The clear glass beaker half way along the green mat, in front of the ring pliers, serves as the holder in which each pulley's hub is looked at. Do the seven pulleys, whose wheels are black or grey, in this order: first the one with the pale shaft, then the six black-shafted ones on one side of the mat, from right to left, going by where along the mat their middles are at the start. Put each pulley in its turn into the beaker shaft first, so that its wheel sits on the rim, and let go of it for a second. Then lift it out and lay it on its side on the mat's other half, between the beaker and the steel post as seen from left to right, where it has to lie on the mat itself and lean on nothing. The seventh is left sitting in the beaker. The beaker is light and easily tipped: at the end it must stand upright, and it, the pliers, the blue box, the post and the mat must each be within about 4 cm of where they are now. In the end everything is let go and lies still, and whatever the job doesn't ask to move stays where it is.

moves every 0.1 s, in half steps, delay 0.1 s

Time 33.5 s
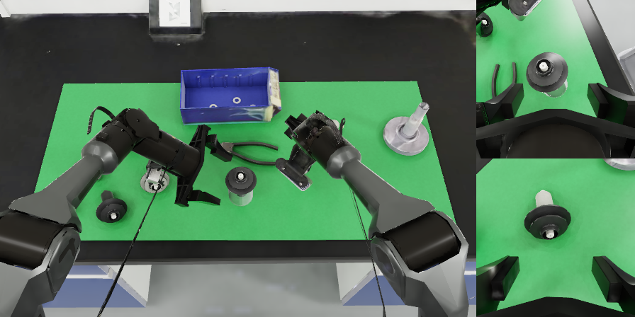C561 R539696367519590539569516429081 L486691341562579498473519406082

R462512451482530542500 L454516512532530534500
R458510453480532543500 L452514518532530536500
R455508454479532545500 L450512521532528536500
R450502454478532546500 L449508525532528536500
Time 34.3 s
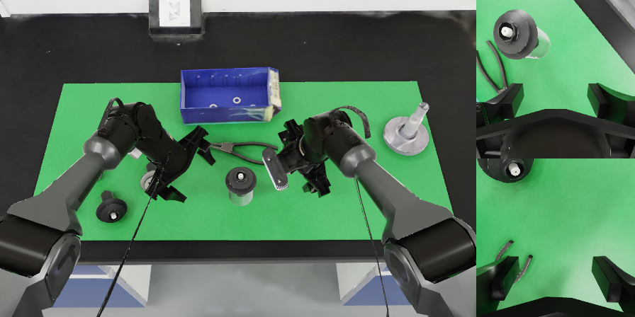C561 R527695354487597519536522409081 L471694344531595505436525428082

R436482464475532550500 L441494545535530539500
R435476468475532550500 L439490551537530540500
R434472470474532551500 L438486555536530542500
R436468471474532551500 L436482557537530543500
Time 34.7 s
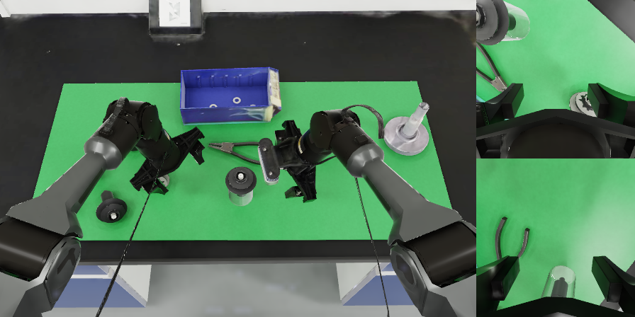C561 R519692349469594512518518403081 L463694348515598512421519442082

R438466475474530548500 L441480557536530542500
R450472483479524539500 L454482550530524532500
R457474486480522535500 L461482551529520528500
R460474489481520533500 L465480549528518525500
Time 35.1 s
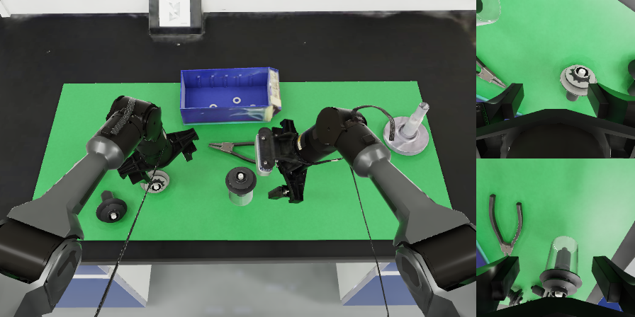C561 R513688347455589509506513401081 L456693352502598519412511454082

R462474490481520533500 L468480549527518524500
R463476491483518530500 L471480549526518521500
R466478491485516529500 L475480547525516520500
R469480490484516526500 L476486545526516519500
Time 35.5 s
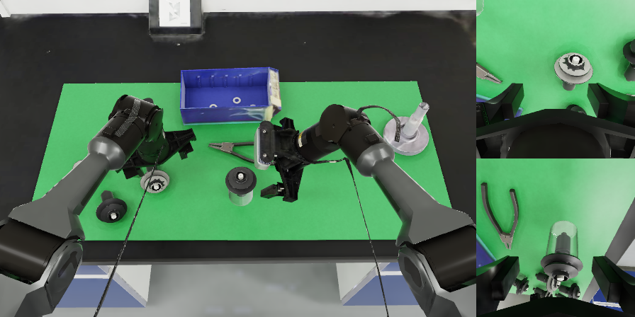C561 R510686346447585508500509400081 L453692354496597523409506460082

R471480492484516526500 L476490545525514517500
R469478493484516526500 L478494544523514519500
R471480495486514524500 L479496539522514518500
R475484496485512521500 L481496536519512515500
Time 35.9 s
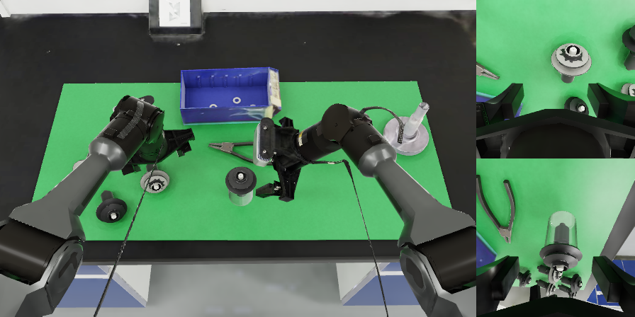C561 R508684346443582507496506400081 L452692356493596527407503463082

R478488495488510518500 L485494534518510512500
R480490496489510517500 L486492533517510511500
R481490498489510517500 L486492533517508511500
R481490498489510517500 L486492533515508510500
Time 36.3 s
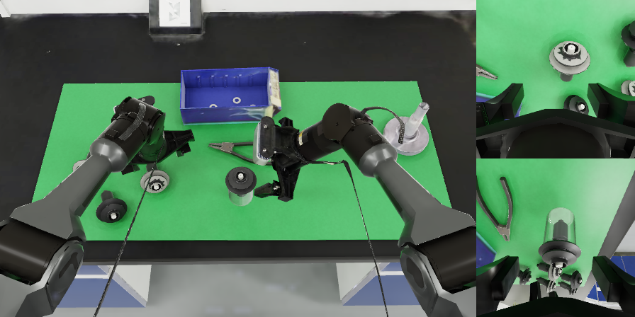C561 R508683345441581507495504400081 L451692357492595529406502465082

R483492499491508514500 L489492527514508509500
R487494497494506511500 L492494519511506506500
R491498498497504507500 L494498511506504505500
R494500501 L496498505
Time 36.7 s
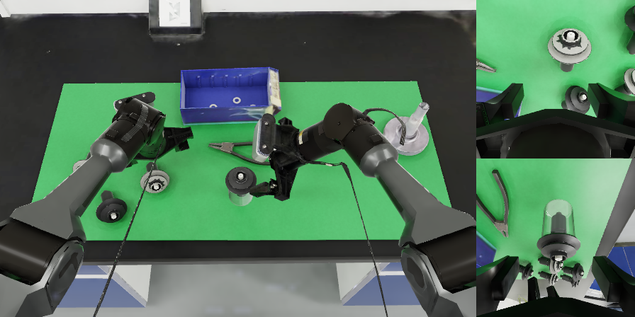C561 R506683344437578505491500400081 L450691360489593534405501468082

R497498503
hold
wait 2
R490512500 L501508483
R480524499 L498516465500498497500
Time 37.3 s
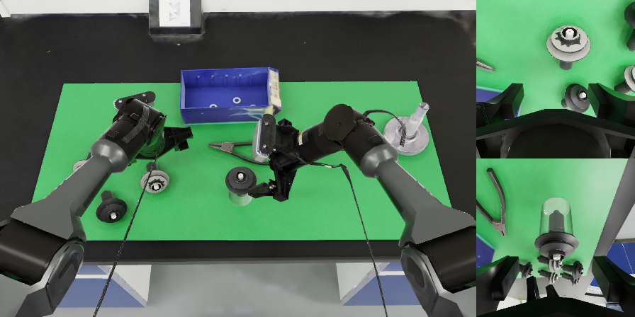C561 R506683344437577506491499400081 L450691360489593534405500469082

R470538499500498500500 L497534449
R464550497 L497546443
R467548496 L496544451
R467546496 L493552477
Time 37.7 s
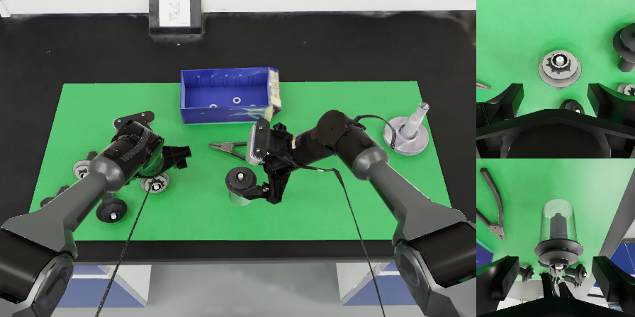C561 R502689345436577506490499400081 L449698350489594534405500469082

R468542498 L490560500500496500500
R473534499 L492554509
R480528496 L490550510
R485516496 L491534505
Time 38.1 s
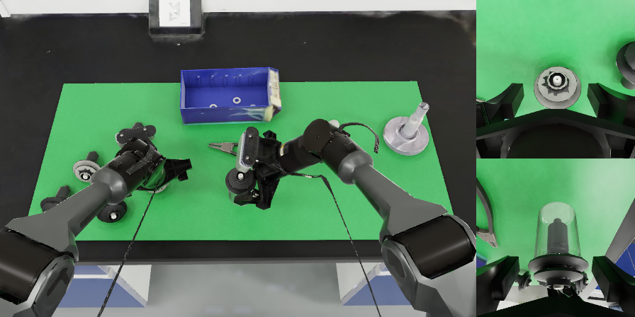C561 R498695346436577506490499401081 L449705350490593535405501470082

R489508494 L492522501
R492504494 L493514499
R493502492 L494512498
R493502492 L493512497
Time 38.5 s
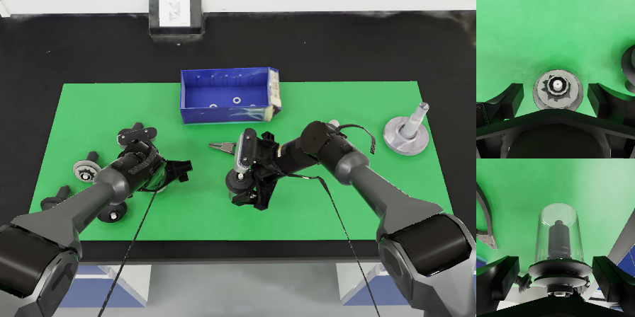C561 R498695346436577506489499401081 L449706351490593536405501470082

R493502492 L491512498
R495502493 L494510498
R498502496 L496508499
L498504499
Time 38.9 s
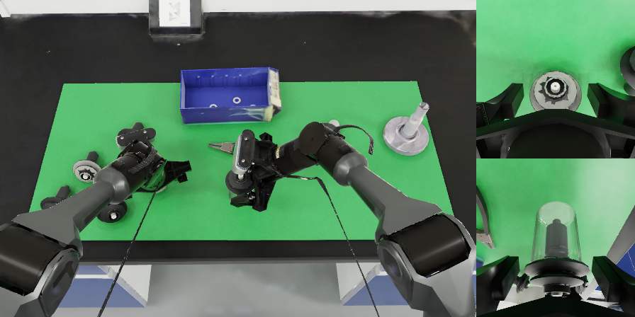C561 R497696345436577506491500400081 L448708350489593534405501468082

R500500500501500498460 L498502499500500500460
R500500500501500498460 L500500500500500500460
R500500500500500500460 L500500500500500500460
R500500500500500500460 L500500500500500500460
